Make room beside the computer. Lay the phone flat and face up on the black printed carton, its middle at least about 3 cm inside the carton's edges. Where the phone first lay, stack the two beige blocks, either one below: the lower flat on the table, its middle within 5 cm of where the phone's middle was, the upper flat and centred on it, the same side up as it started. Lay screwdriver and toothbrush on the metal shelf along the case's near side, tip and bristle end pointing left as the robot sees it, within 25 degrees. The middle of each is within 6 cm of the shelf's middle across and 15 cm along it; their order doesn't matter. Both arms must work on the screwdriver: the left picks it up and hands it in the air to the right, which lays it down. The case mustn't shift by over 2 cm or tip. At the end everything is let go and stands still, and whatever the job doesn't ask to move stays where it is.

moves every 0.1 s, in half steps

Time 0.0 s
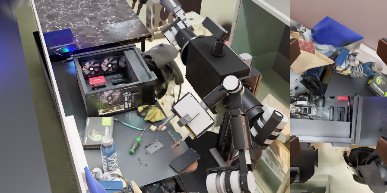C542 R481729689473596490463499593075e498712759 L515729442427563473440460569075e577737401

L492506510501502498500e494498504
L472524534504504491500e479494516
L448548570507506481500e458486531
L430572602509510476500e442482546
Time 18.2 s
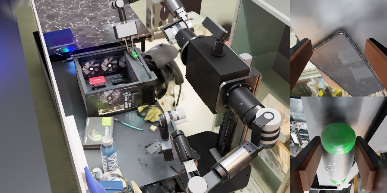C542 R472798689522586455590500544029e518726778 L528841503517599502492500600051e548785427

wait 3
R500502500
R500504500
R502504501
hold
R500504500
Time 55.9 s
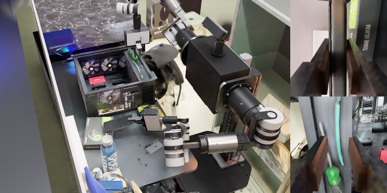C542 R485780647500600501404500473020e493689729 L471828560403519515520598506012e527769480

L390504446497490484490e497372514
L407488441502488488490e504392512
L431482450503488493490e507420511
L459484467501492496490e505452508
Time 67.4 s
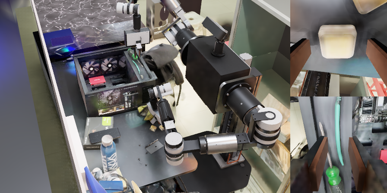C542 R485780647500600501404500473020e493689729 L522850570523596515446500584054e528778479

Le498490499
Le498490499
hold
hold
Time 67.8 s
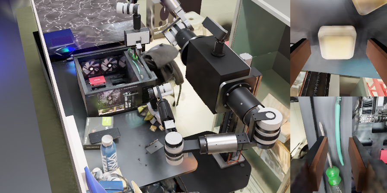C542 R485780647500600501404500473020e493689729 L522850570523596515446500584054e528777479

hold
hold
L500500500500498500460
L500500500500498500460
L500500500500500500468
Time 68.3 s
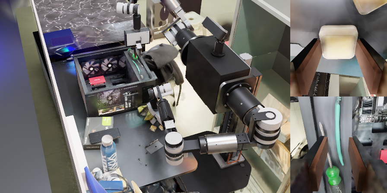C542 R485780647500600501404500473020e493689729 L522850570523596516446500584032e528777479

L500500500500500500469
L500500500500500500469
L500500500500500500469
L504472491
L506442483
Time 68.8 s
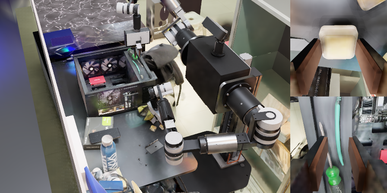C542 R485780647500600501404500473020e493689729 L523846569524596515446500584032e528775477

L511430466
L515430448
L516440442
L517448444
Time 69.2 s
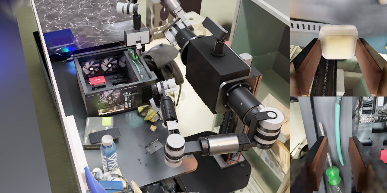C542 R485780647500600501404500473020e493689729 L526832558524596515446500584032e528768468

L509472469
L500494494
hold
Le500490500
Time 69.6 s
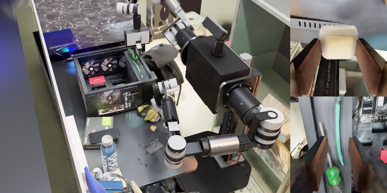C542 R485780647500600501404500473020e493689729 L527830556523596516446500584032e529767463

L502504488500504500490e502506490
L507516453499514502490e508530467
L517532416499526502490e520550437
L527546388500536500490e532564416
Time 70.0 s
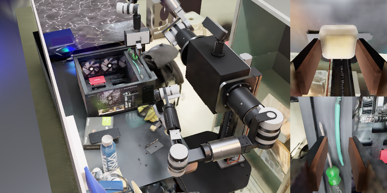C542 R485780647500600501404500473020e493689729 L529835543524596511459500591032e532774455

L538554376501542498490e544572406
L544554373501542498490e552574406
L546548385501536498490e557566417
L543538409501528498490e551552434
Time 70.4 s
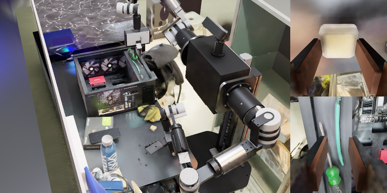C542 R485780647500600501404500473020e493689729 L538845517527596503488500599032e542787438

L529524445501518498490e532532461
L512510481500506500490e512512485
hold
hold
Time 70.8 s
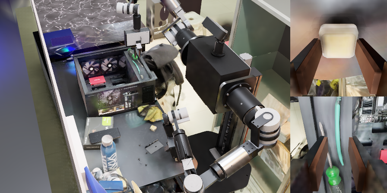C542 R485780647500600501404500473020e493689729 L541847513527596502493500600032e545791434

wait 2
L500502500
L500504500
L500504500
L500504500
L500506500
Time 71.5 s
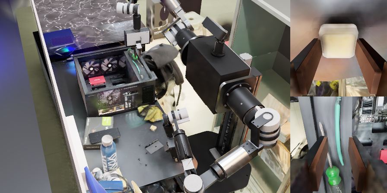C542 R485780647500600501404500473020e493689729 L541848513527596502493500600032e546792434

L500506500e505518504
L500504500e505520504
L501504503
L500504500
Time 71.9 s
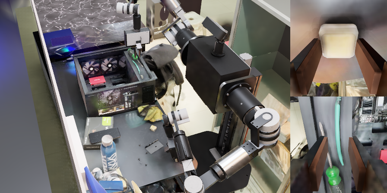C542 R485780647500600501404500473020e493689729 L541849513527596502493500600032e546794434

L500504500
L500504500
hold
Le503514503
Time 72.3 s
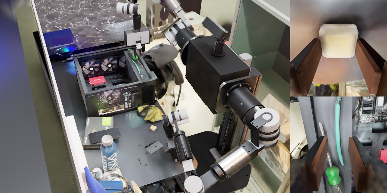C542 R485780647500600501404500473020e493689729 L541850513527596502493500600032e546795434

Le503514503
hold
hold
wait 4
L500502500500500500521
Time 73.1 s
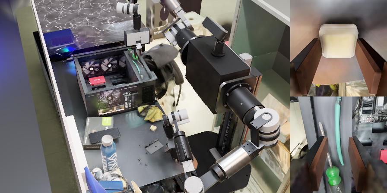C542 R485780647500600501404500473020e493689729 L541850513527596502493500600035e547796435

L500502500500500500521
L500500500500500500514
hold
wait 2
L497472501
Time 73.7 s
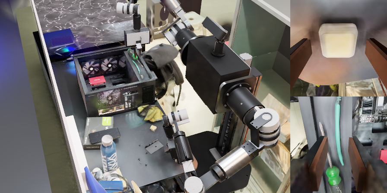C542 R485780647500600501404500473020e493689729 L541849513527596502493500600052e546795435

L492444503
L486436508
L484436509
L490464505
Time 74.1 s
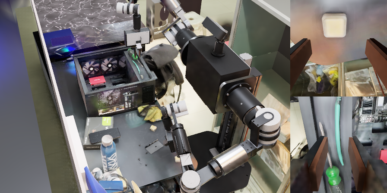C542 R485780647500600501404500473020e493689729 L538837514527596502493500600052e543788437

L496492500
hold
hold
L498500510501498498500e496494505
L497498537501490496500e483476517
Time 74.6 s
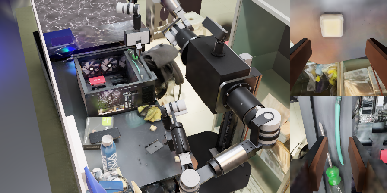C542 R485780647500600501404500473020e493689729 L538836516528596503491499600052e541785439

L491498569500478494500e469452536
L486502595498466493500e461430554
L479504612497456492500e457412567
L468508618494450493500e460400579
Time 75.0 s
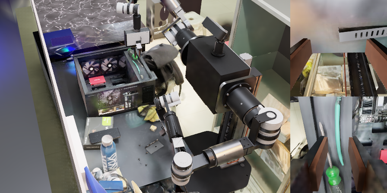C542 R485780647500600501404500473020e493689729 L534837538532594511463501593052e534770450

L454514617493442497500e467394588
L439518610493438502500e477396590
L425518596494438504500e488402589
L417516578495442507500e496414584
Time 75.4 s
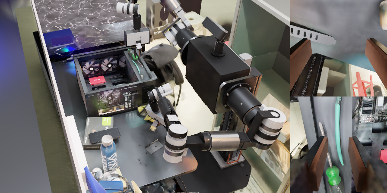C542 R485780647500600501404500473020e493689729 L521841562523595522425504566052e529750468

L418514559496450509500e500430573
L431508540498462510500e504448557
L455502522499478508500e504470534
L483500506499492504500e501490513
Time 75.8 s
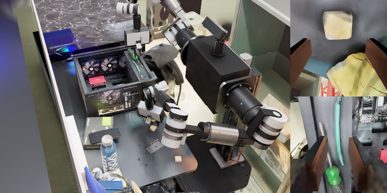C542 R485780647500600501404500473020e493689729 L509842569512596525411499546052e529740479

hold
hold
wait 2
L500506500
L501512498
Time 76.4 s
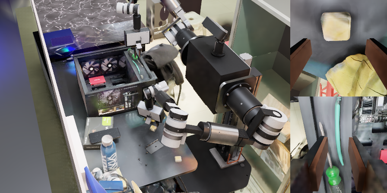C542 R485780647500600501404500473020e493689729 L508843569512596525411499546052e529740479

L501514498501498498500
L500510500
L500510500
L501510498e497518492
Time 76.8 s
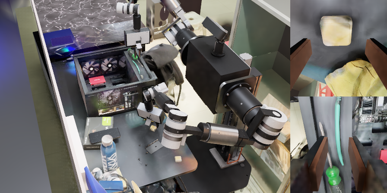C542 R485780647500600501404500473020e493689729 L508845569512596525411500545052e529742479

L501508498e497520490
L500508500500498500500
L500508500
L501508498
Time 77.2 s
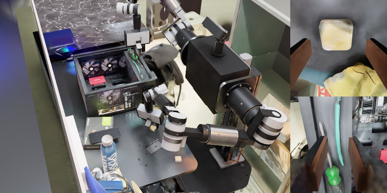C542 R485780647500600501404500473020e493689729 L508847569512596525410500544052e528745478

L501506498
L500504500e498518493
L500504500e497520490
L502506501
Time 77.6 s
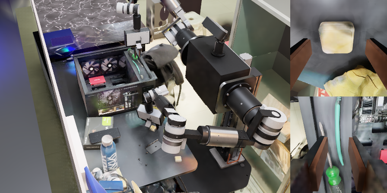C542 R485780647500600501404500473020e493689729 L508848569512596525410500544052e528747477

L502506501500498500500
L500504500
L501504498
L501506498
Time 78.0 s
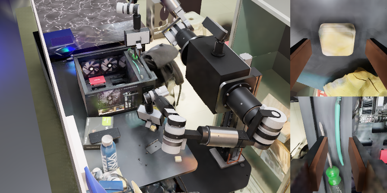C542 R485780647500600501404500473020e493689729 L508849568512596525410500543052e528748477

L500506500e498518493
L500504500e498520493
L500504500
L500504500
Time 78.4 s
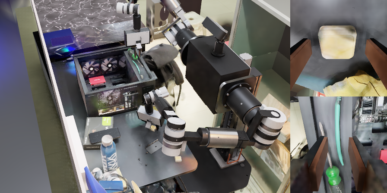C542 R485780647500600501404500473020e493689729 L508850568512596525410500543052e528750476

hold
hold
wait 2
L500500500500498500460
L500500500500498500460
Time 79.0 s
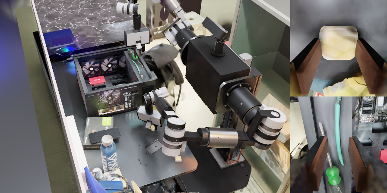C542 R485780647500600501404500473020e493689729 L508850568512596525410500543032e528750476

L501500498500500500469
L501500498500500500469
L500500500500500500469
L505472493
